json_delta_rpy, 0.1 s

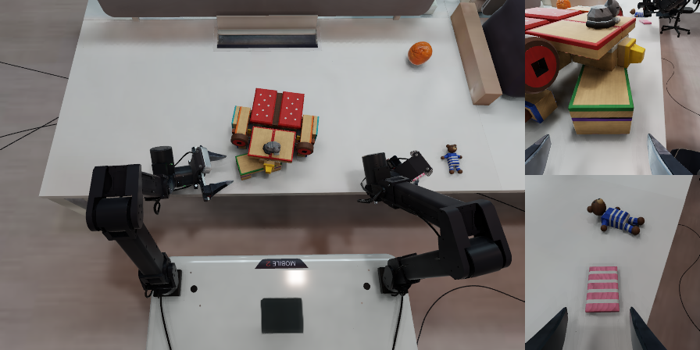R 292 -388 42, 39 -77 -50, -89 -45 0, 53. L 314 157 41, 26 -93 -26, -96 -27 1, 82. Camera -42 57 907, 36 -1 -93, -1 -100 1

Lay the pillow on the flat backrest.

{"right": {"position": {"x": 1.4, "y": -4.6, "z": -6.3}, "grip": 0.61}, "left": {"grip": 0.94}}
